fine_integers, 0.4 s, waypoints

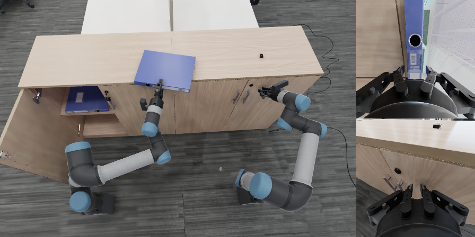R 558 -578 -100, 72 30 -63, 38 -93 0, 24. L 549 48 22, 97 -24 0, 0 -1 100, 63. Camera -119 -3 948, 44 -3 -90, -6 -100 0
55754,-57843,-9980,-26405,-5162,-12648,2366,54906,4798,2231,13193,10215,10345,6277

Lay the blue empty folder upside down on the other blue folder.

54997,-57963,-9676,-26322,-5327,-12656,2445,56016,4558,2381,13178,10218,10340,646
